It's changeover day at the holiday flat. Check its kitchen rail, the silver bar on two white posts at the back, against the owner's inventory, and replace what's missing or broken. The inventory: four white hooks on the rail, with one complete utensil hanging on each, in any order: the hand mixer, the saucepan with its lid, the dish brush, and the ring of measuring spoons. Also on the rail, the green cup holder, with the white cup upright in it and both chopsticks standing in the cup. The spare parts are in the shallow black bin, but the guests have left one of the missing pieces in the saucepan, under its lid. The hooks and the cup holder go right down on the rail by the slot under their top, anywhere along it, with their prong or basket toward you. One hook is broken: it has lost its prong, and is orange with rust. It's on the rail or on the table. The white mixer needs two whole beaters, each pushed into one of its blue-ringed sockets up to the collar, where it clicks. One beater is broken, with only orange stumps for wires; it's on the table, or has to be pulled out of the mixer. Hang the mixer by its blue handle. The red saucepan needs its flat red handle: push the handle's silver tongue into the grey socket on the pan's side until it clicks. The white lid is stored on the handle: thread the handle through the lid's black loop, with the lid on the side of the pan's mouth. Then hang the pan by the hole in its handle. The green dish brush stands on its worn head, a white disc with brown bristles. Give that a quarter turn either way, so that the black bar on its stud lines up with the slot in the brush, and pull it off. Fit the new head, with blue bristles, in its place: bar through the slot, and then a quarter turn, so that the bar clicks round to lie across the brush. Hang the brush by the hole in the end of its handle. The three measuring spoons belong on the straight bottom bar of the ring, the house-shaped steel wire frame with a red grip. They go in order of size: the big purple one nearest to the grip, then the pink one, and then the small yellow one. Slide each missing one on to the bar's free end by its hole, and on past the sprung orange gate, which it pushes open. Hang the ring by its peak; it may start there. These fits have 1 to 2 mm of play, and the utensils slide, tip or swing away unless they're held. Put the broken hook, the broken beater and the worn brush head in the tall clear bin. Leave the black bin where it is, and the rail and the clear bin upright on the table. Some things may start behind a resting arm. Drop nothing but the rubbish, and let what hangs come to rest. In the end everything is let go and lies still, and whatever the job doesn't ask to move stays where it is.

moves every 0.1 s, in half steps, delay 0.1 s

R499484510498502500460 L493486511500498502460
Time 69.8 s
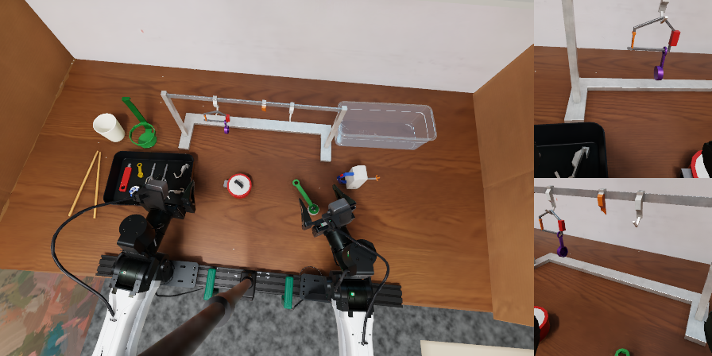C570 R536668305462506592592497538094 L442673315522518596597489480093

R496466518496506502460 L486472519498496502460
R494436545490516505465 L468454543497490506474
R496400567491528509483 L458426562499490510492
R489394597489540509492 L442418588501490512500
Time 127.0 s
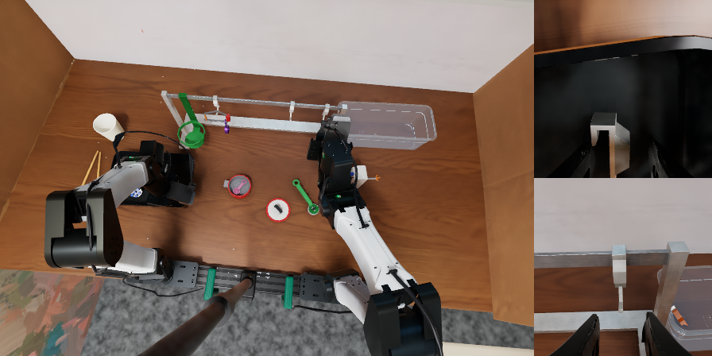C570 R545658348508530595600501491025 L425715312500600501483501401031

L500504496498500500470
L501500506502500498491
L501500508502498498492
L503500508504500498492
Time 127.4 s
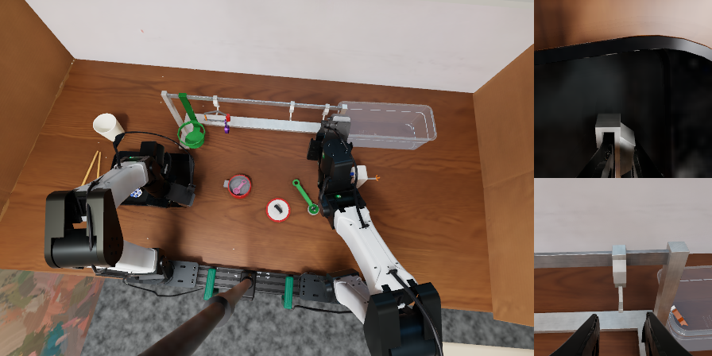C570 R545658348508530595600501491025 L425716310499600498483498402010

L505500508
L505500508
L503500508
L503500508
L503500508
L505500508
L505500508
L505500508
L503500508
L503500508
L503500508
L505500508
L505500508
L509484529504500500492
L515466549506504501492
L520468564508502501492
L523472574510500501492
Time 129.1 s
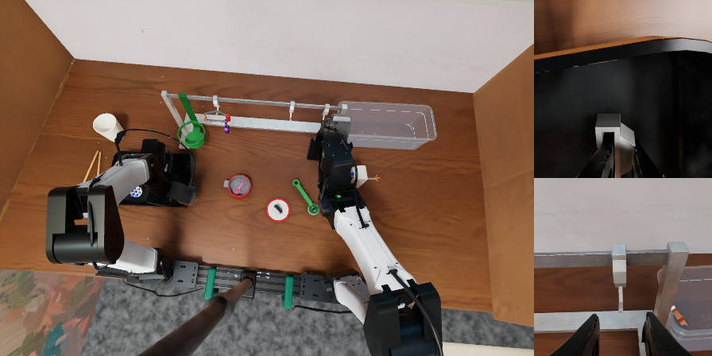C570 R545658348508530595600501491025 L426714314498600499480498402010

L517494549504494500492
L510510523500492498492
L507504515502492498492
L505496516504494498492
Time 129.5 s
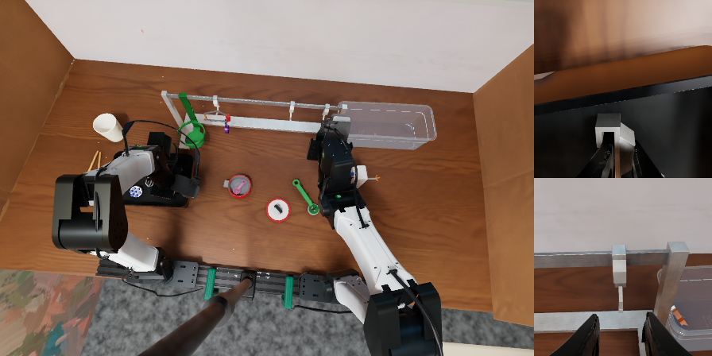C570 R545658348508530595600501491025 L427716317498600497480497402010

L505496516504494498492
L505496516504494498492
L505496516504494498492
L505496516504494498492
L505496516504494498492
L505496516504494498492
L505496516504494498492
L505496516504494498492
L505496516504494498492
L505496516504494498492
L505496516504494498492
L505496516504494498538
L505496516504496498538
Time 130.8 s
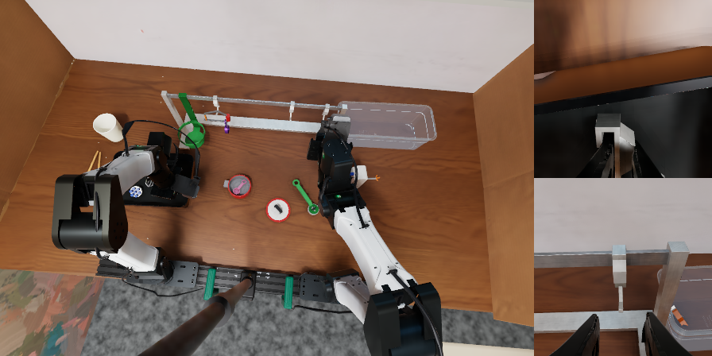C570 R545658348508530595600501491025 L427716318498600498481498402034

L505496512502496498523
L505496508
L505496508
L505496508
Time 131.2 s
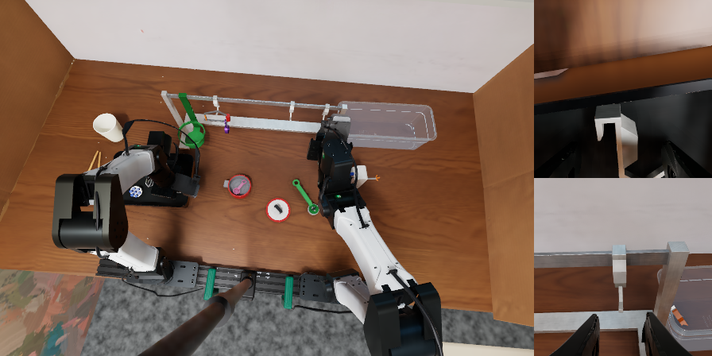C570 R545658348508530595600501491025 L427716318498600498482498402046

L507496507
L507496507
L507496505
L505496506
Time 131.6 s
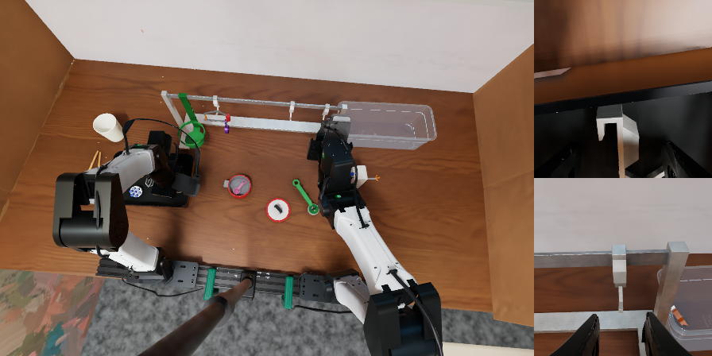C570 R545658348508530595600501491025 L428716318498600498483497402046

L494486505504500498500
L484474503506498499500
L477480490502500500500
L470488477500502502500
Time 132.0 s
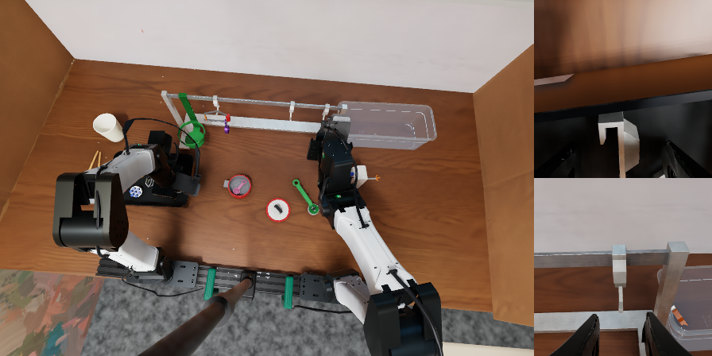C570 R545658348508530595600501491025 L428715317500600497483497401046

L465492473500506502500
L463498465496508504500
L472502479498510502500
L480504496500510502500
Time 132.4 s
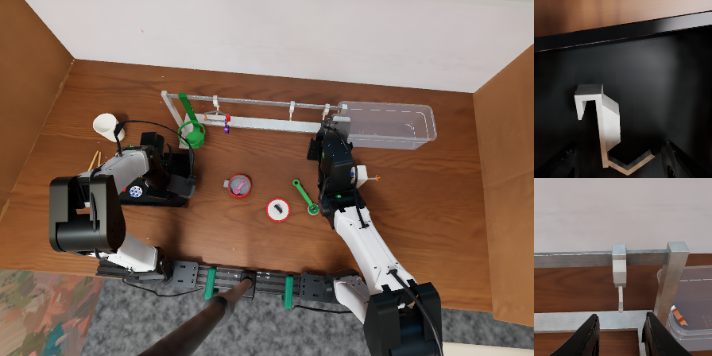C570 R545658348508530595600501491025 L424715316500600496482496402046

L486502497500508502500
L487502493498506502500
L487502493
L487502495
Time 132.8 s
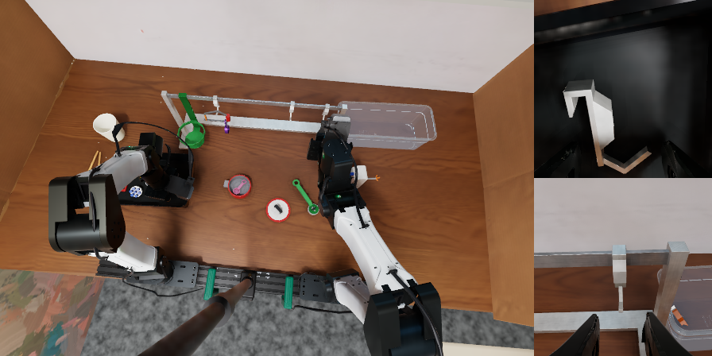C570 R545658348508530595600501491025 L424715316500600496479496402046

L487500495
L487500495
L489500495
L491500495
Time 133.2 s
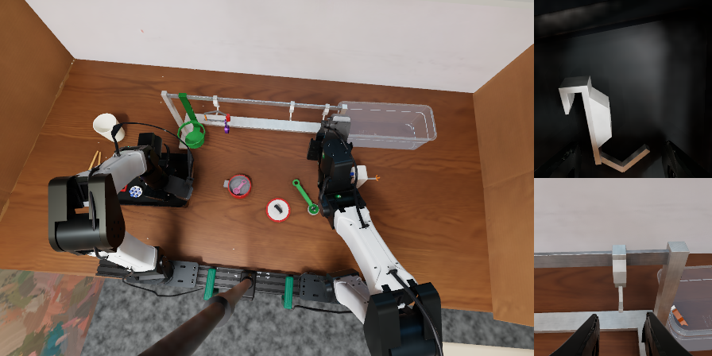C570 R545658348508530595600501491025 L423715315500600496479496402046

L494500497
L496500496
L498500496
L498500496
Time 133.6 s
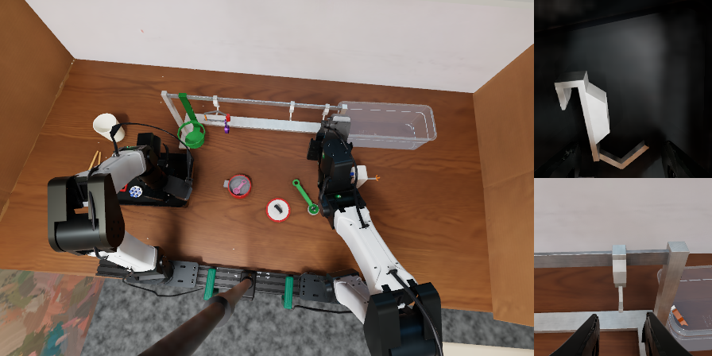C570 R545658348508530595600501491025 L422715315499600496478496402046

hold
hold
hold
hold
hold
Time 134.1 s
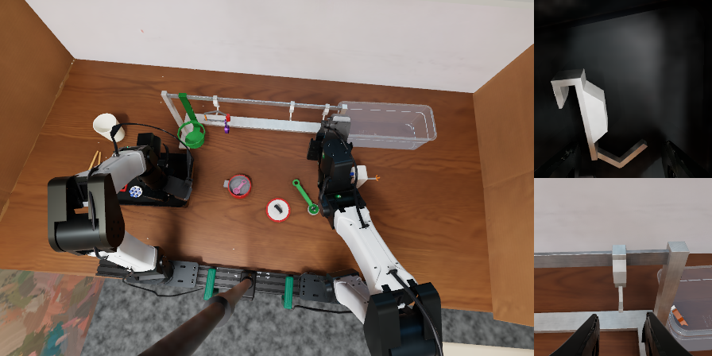C570 R545658348508530595600501491025 L422715315499600495478495402046

hold
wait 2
L504500500506490499500
L508504501510482499500
L508502501506482499500
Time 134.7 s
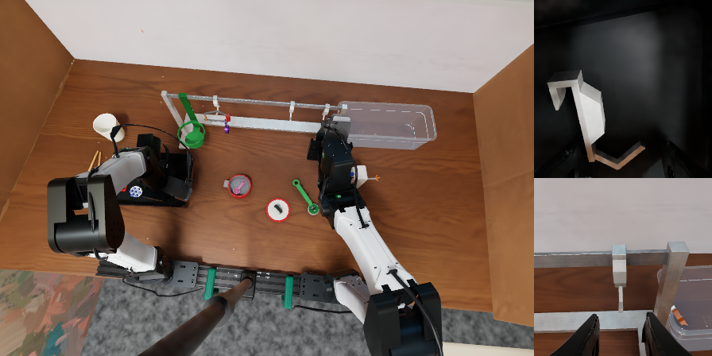C570 R545658348508530595600501491025 L422716315499600498481498402046

L508502501502488498500
L508504501500492498500
L510504501
L510504501
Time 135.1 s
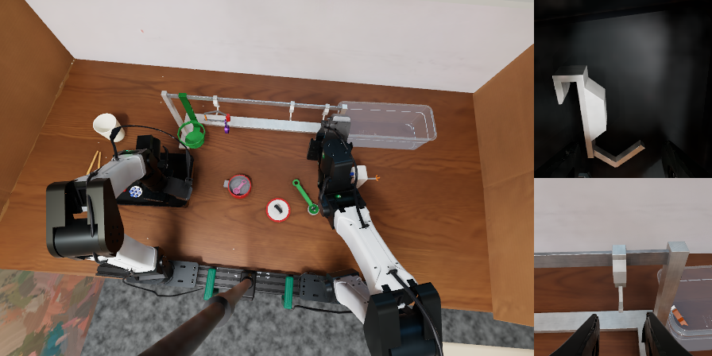C570 R545658348508530595600501491025 L422716315498600499485498401046

L508504501
L506504501
L506504501
L506502499
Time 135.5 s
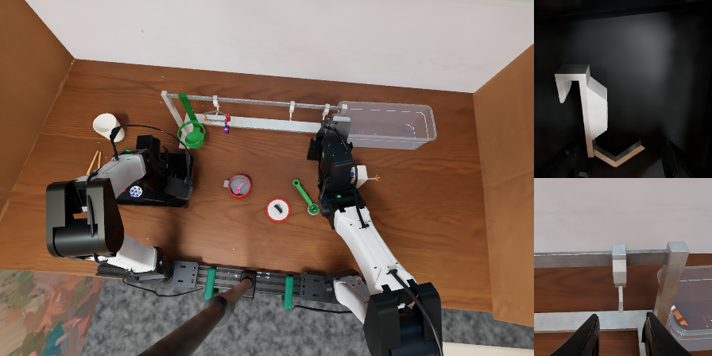C570 R545658348508530595600501491025 L422716315498600499487499401046

L506502499
L506502499
L506502499
L506502499
L506502499
L506502499
L506502499
L504502500
L504502500
L504502500
L504502500
L504502500
L504502500
L504502500
L502496500500500498495
L500490500500500500495
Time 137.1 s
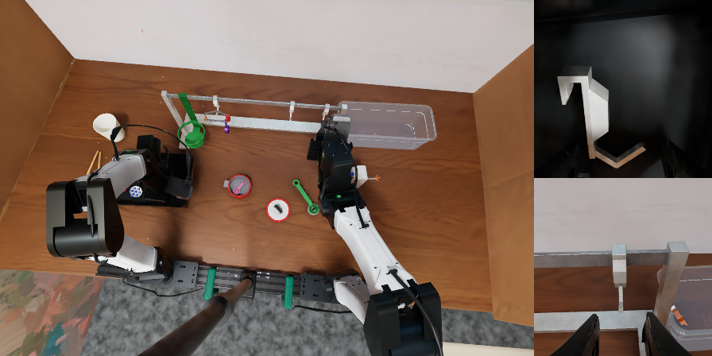C570 R545658348508530595600501491025 L422716315498600499487498401044

L504490502
L509488505502500498500
L503494506
L496500504
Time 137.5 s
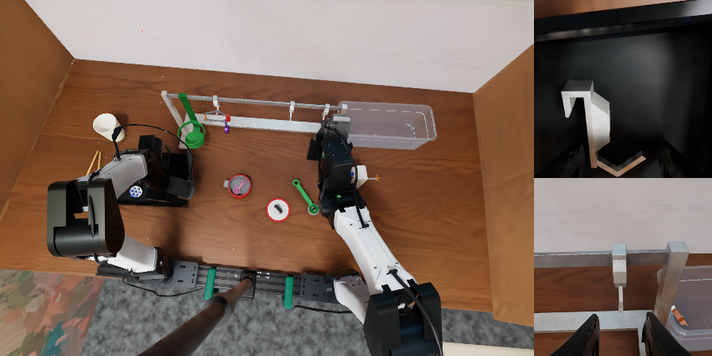C570 R545658348508530595600501491025 L424716315500600499487499401042

L494500505
L494500503
L494500503
L494500503
L496500502
L496500502
L496500502
L496500502
L496500502
L496500502
L496500502
L496500502
L496500502
L496500502500500502460
L496500502500500502460
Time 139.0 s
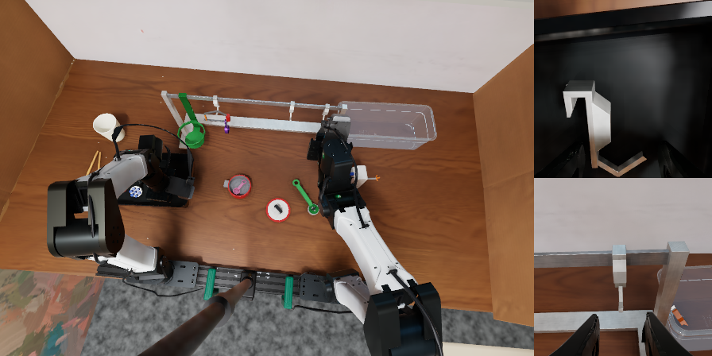C570 R545658348508530595600501491025 L424716315500600498487498401030

L496500504502500502472
L496500504500500502472
L496500504500500502472
L496500504
L496500504
L496500504
L496500504
L496500504
L496500504
L496500504
L496500504
L496500502
L496500504
L496500504
L496500504
L496500504
R479504492500492504516 L496460516508500501490
